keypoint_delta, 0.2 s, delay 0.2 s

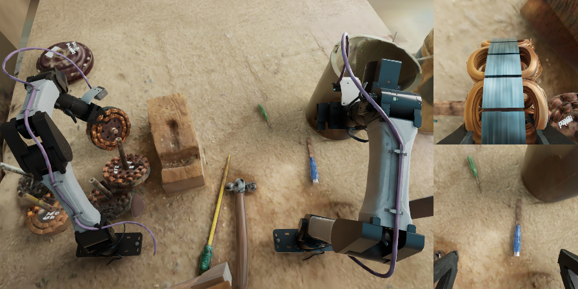R 321 586 402, -1 87 49, 100 0 1, 90. L -419 774 535, 43 88 19, 81 -28 -52, 32. Camera 904, 0 88 48, 100 1 0

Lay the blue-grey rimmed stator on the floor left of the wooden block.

L478520513496498501549485468
